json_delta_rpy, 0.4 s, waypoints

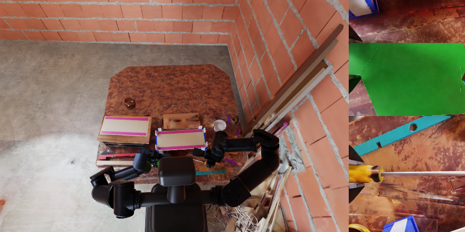R 246 -238 56, 0 0 -100, 94 -35 0, 25. L 278 126 19, -4 -17 -98, -98 21 0, 40. Camera -90 4 1328, 49 -1 -87, -4 -100 -1

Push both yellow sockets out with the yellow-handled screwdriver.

{"right": {"position": {"x": -0.1, "y": -0.1, "z": 0.0}, "grip": 0.00}, "left": {"position": {"x": 0.0, "y": -0.2, "z": 20.1}, "rotation": {"roll": 0.0, "pitch": -0.1, "yaw": 0.0}, "grip": 0.00}}
